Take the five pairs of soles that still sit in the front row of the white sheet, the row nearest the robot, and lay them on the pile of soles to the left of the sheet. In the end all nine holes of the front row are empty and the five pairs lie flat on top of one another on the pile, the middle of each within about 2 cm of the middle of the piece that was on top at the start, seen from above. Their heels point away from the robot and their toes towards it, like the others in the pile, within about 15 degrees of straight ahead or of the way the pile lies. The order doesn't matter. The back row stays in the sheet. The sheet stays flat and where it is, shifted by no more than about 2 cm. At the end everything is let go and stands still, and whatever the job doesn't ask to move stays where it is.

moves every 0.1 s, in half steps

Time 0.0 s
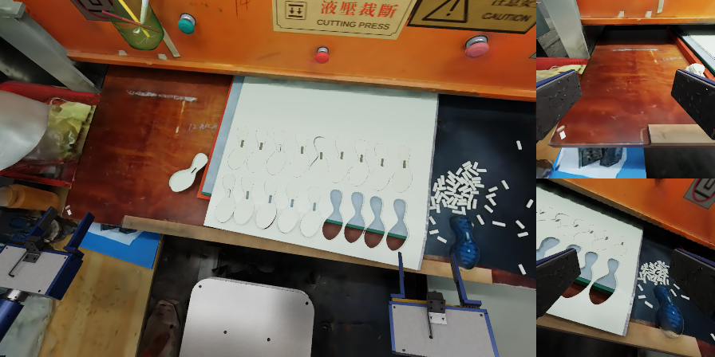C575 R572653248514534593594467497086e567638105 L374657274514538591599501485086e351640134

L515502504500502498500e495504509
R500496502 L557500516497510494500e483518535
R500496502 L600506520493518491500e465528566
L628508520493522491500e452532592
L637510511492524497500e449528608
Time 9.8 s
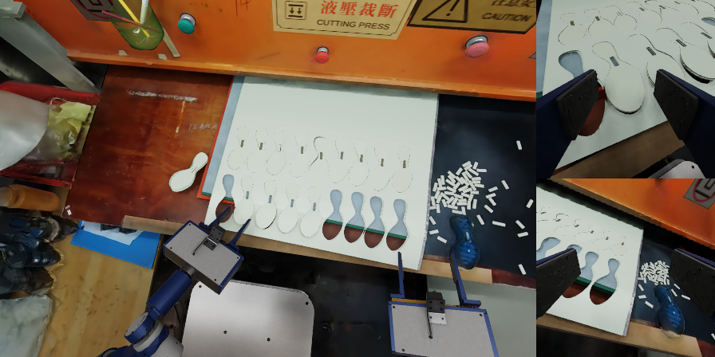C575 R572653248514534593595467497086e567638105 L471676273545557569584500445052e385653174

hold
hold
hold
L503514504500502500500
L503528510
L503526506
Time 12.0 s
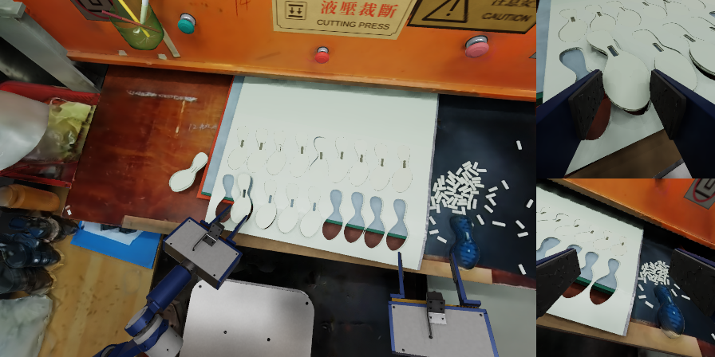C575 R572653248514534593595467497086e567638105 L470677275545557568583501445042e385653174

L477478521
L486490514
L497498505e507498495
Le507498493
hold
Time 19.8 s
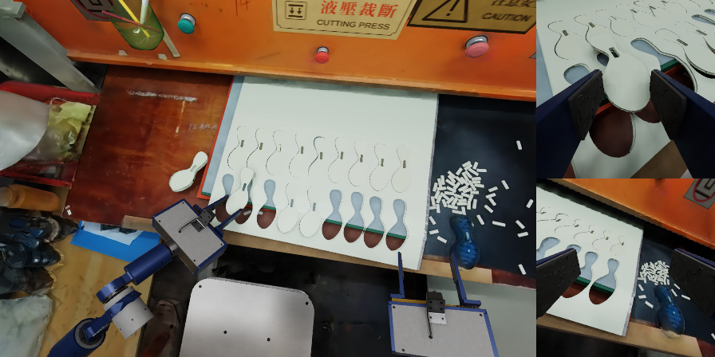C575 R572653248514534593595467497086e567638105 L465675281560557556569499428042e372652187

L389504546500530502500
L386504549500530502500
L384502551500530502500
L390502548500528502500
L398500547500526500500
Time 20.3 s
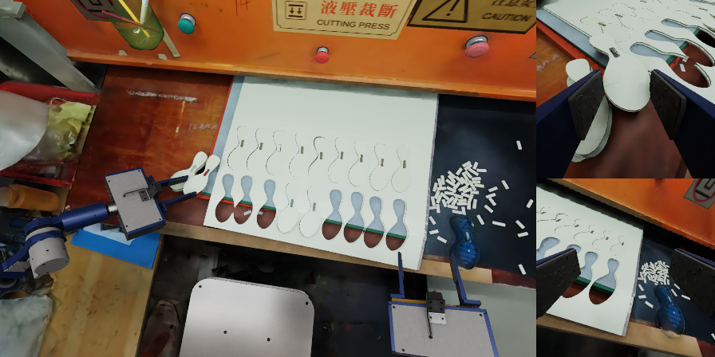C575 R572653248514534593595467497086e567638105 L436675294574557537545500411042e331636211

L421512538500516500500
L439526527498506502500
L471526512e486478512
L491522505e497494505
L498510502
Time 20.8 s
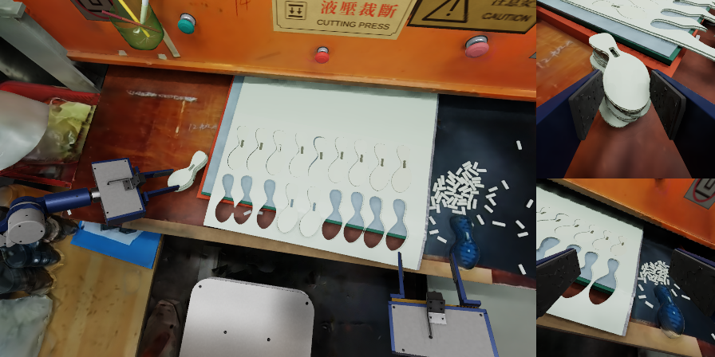C575 R572653248514534593595467497086e567638105 L425681299575557533541500409042e322625219

hold
hold
hold
L500500500500500500514
L500500500500500498510
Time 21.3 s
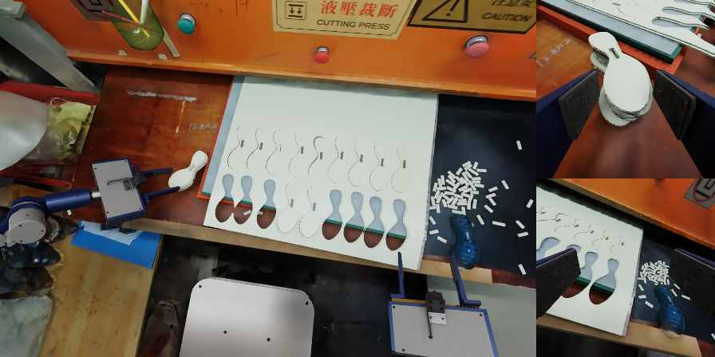C575 R572653248514534593595467497086e567638105 L425681299575557533540500409052e322625219

hold
hold
hold
hold
L503474493
L507450489500498500500
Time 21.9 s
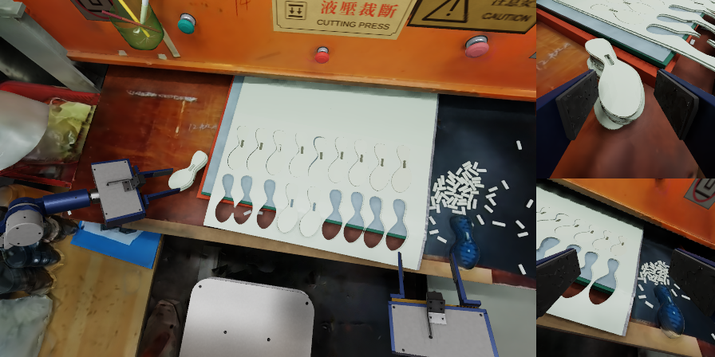C575 R572653248514534593595467497086e567638105 L427677298576556533541498409052e323626217

L553462472500490502500
L593482458502482502500
L614492451504478499500
L619498453502478500500
L618500449500478500500
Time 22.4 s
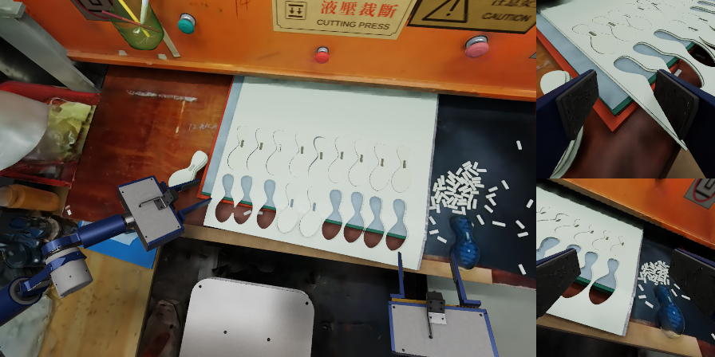C575 R572653248514534593595467497086e567638105 L452673288567557547557500418052e346644205

L620496449500476498500
L620498451500478498500
L621496453500478500500e654514419
L616498451500478500500
L618494451502478500500
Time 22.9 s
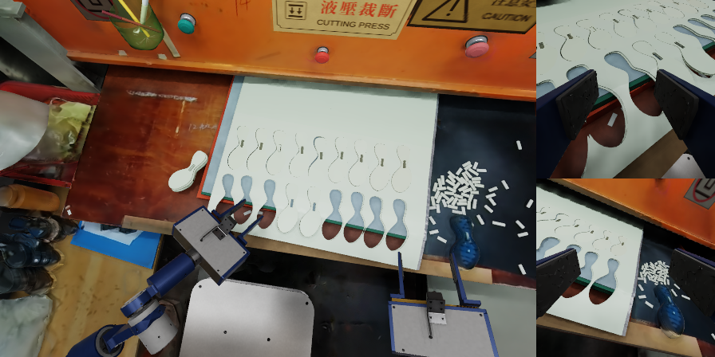C575 R572653248514534593595467497086e567638105 L483673274556557560573500432052e386652184

L601500457500480500500
L584504464500486500500
L558512480500492500500e567470458
L533522493500496500500e544478467
L516514498
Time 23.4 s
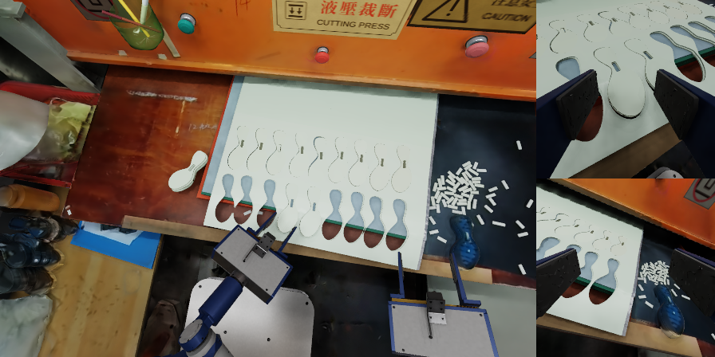C575 R572653248514534593595467497086e567638105 L501675268550556566580500439052e406645173

L504504499
hold
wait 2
L505516503
L507530507
L503528506
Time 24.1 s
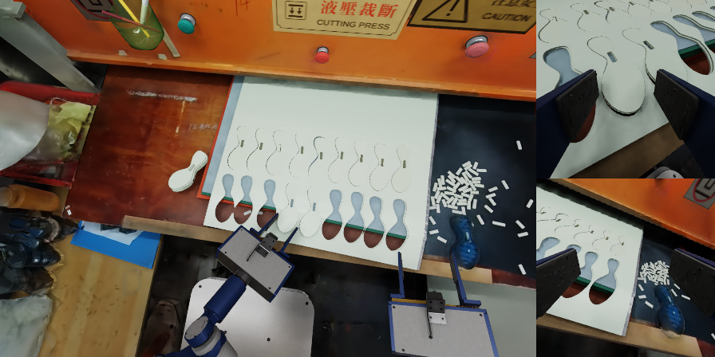C575 R572653248514534593595467497086e567638105 L501680268550557565580499440052e407645173

L500524502
L500514500
Le507496493
Le507496493
hold
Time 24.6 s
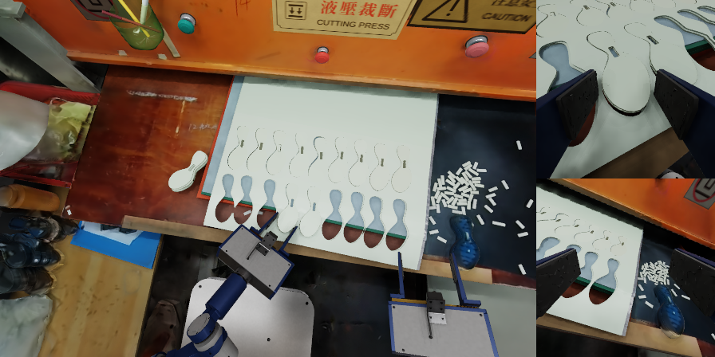C575 R572653248514534593595467497086e567638105 L501682269550556566580500440052e407645173

hold
hold
L500500500500500500484
L500500500500500500484
L500500500500500500493
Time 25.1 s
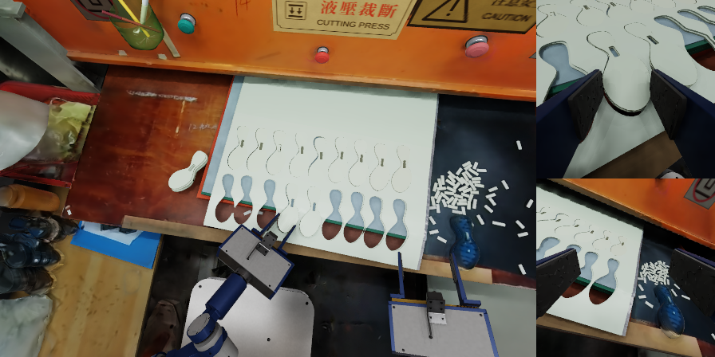C575 R572653248514534593595467497086e567638105 L501682269550556566580500440042e407645173

L500500500500500500495
L500500500500500500495
L500500500500500500495
L496478503500500500505
L493454505
L483464508
L472480516
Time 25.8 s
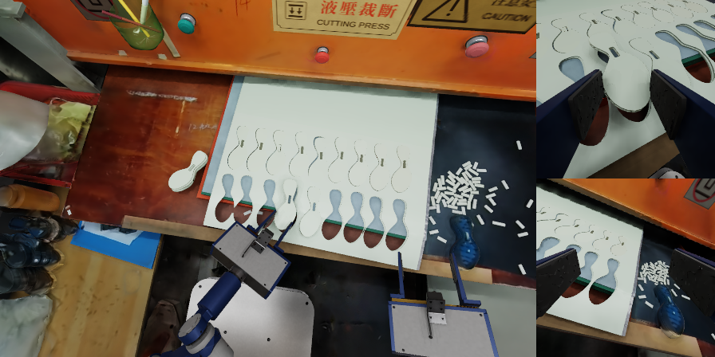C575 R572653248514534593595467497086e567638105 L498675271550557566580500440042e407644173

L483492510
L496500501e505498493
Le507496493
hold
hold
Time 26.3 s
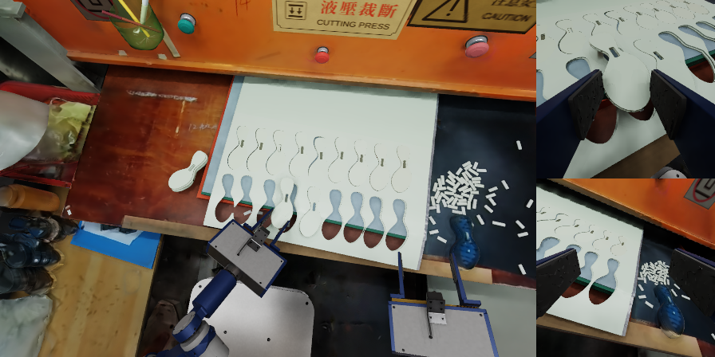C575 R572653248514534593595467497086e567638105 L497675271550556566580500439042e405645173

hold
L477500509500506500500
L452500519500510500500
L422500531500516500500
L399500541500522500500
L387500544500524500500
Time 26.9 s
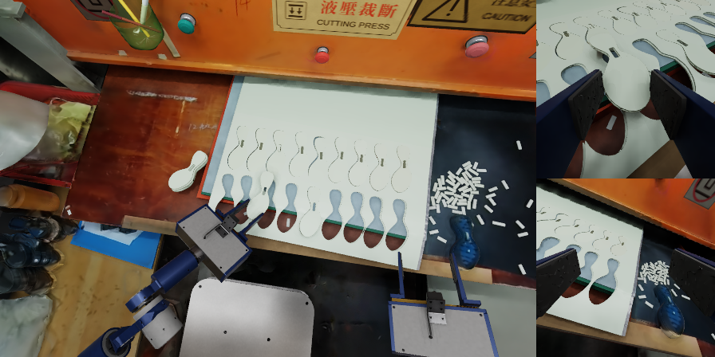C575 R572653248514534593595467497086e567638105 L478675278559557557570499428042e386651183

L387498544500524500500
L387498544500524502500
L385498545500524502500
L387498544500524500500
L383496547500524500500
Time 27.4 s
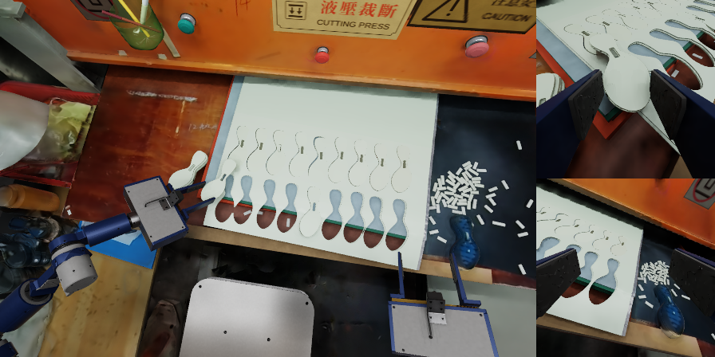C575 R572653248514534593595467497086e567638105 L448675290571557542551499414042e347645205

L387502544500522502500
L395502541498520500500
L416510536500512500500
L441522525500506500500e458456520
L469524512e483480510
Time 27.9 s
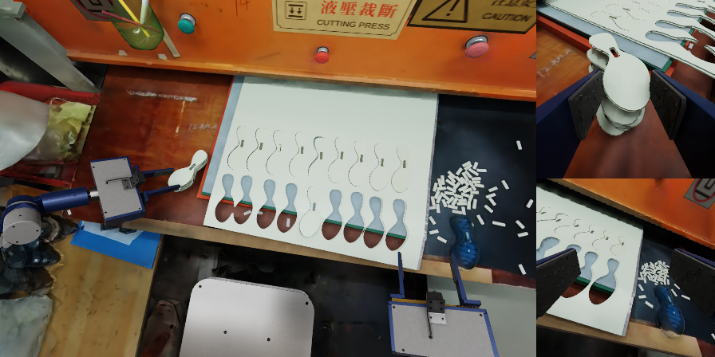C575 R572653248514534593595467497086e567638105 L427678299576557532540499408042e324628217

L487524506
L498512502
hold
hold
hold
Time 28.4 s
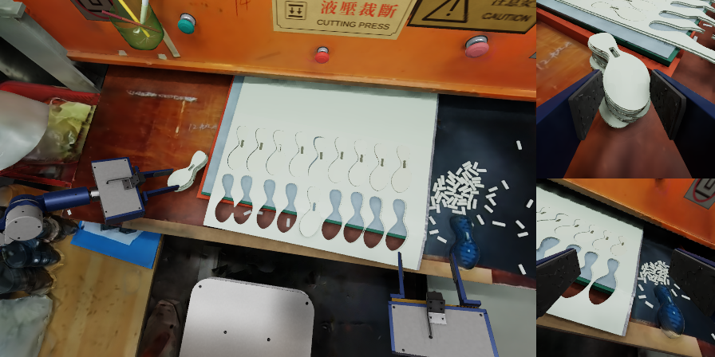C575 R572653248514534593595467497086e567638105 L426680299576557532539499408042e324628217

L502500500500500500514
L502500500500500500510
hold
hold
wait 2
L503474493
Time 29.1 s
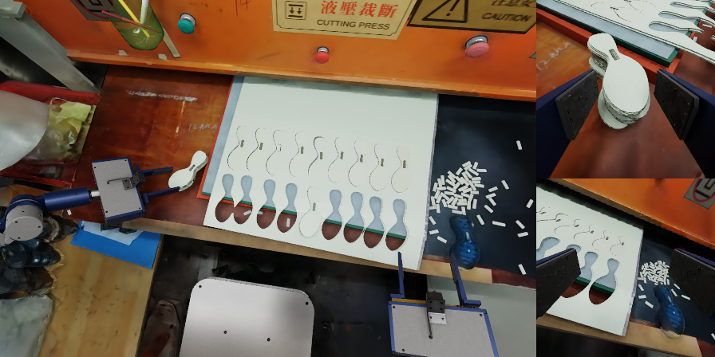C575 R572653248514534593595467497086e567638105 L426679299576556532539499408053e325628217

L506450487
L553462472499492504500
L597476460497484507500
L615486455499484508500
L619490455499484508500
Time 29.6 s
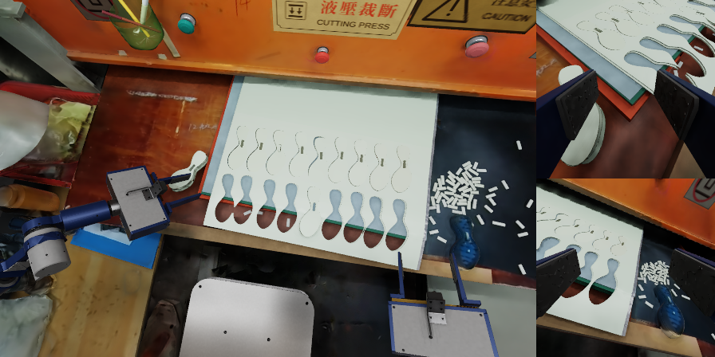C575 R572653248514534593595467497086e567638105 L446671291569561539550499413053e339638214

L621490454499482506500
L619492457499482504500
L619496455500482502500
L621498454502482500500
L622504450502484498500
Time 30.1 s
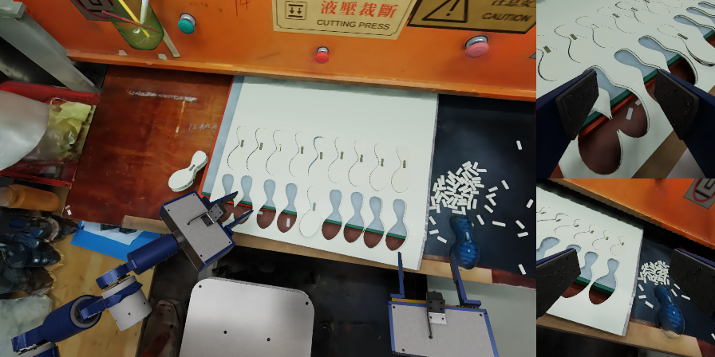C575 R572653248514534593595467497086e567638105 L478671278559563550564500423052e377649202

L622502452503482495500
L617506453505482493500e626490407
L619504455507484493500e624476404
L603508459505484495500
L586510466503488495500
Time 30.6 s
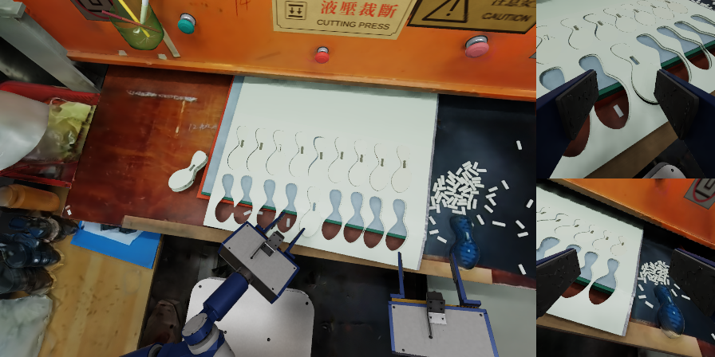C575 R572653248514534593595467497086e567638105 L508674267553558562576500434052e405645183

L556514484504494497500
L531524494502496500500e536480473
L514510500e525486474
L506502497
hold
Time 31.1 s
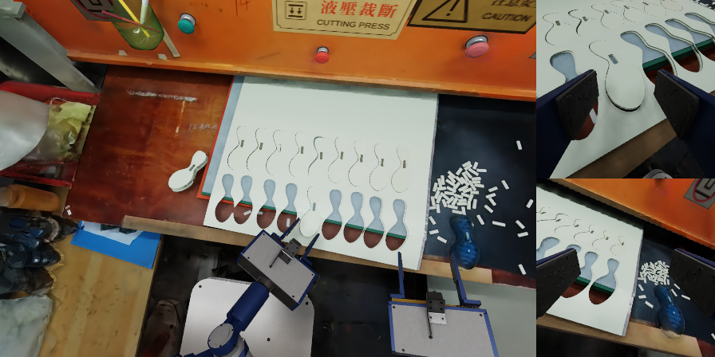C575 R572653248514534593595467497086e567638105 L514677264552557563577500436052e412641178

hold
L505512505500502500500
L509526509500504500500
L505524505
L500520502e507496489
L500512500e508496487
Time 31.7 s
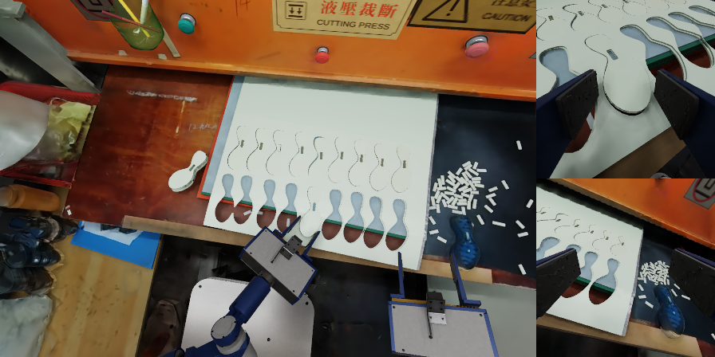C575 R572653248514534593595467497086e567638105 L515681266553556563576500435052e413641179

hold
hold
hold
L500500500498500500484
L500500500500500500484
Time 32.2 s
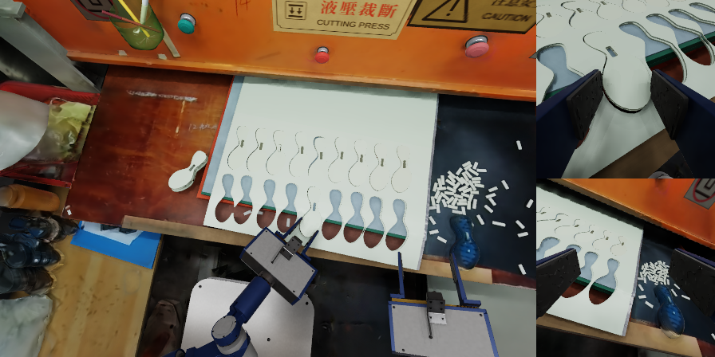C575 R572653248514534593595467497086e567638105 L515682266553557563576500435043e413641179

L500500500500500500493
L500500500500502500494
L500500500500500500495
L500500500500500500495
L496476503500500500505
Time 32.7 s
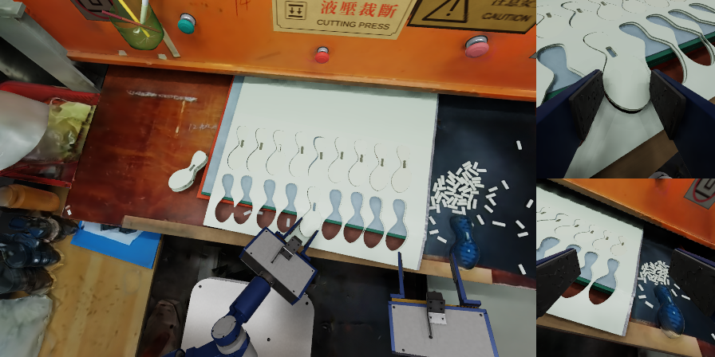C575 R572653248514534593595467497086e567638105 L515681266553557563576500435042e413641179

L491454505
L481464509
L474482514
L483494508e498502488
L496500501e506496487
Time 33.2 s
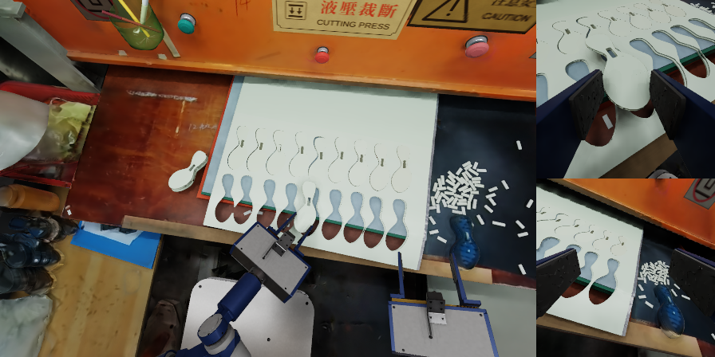C575 R572653248514534593595467497086e567638105 L511674268554557563576500435042e412641177

hold
hold
hold
L477500507500506500500
L452500517500510500500
L417500530500514500500
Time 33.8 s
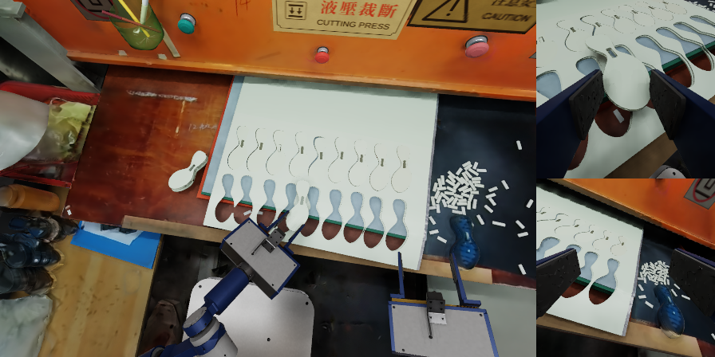C575 R572653248514534593595467497086e567638105 L504674270557557559572500431042e405644179

L394500539500518500500
L387504540498520500500
L385502541498520500500
L385502541500520500500
L385500543500520500500
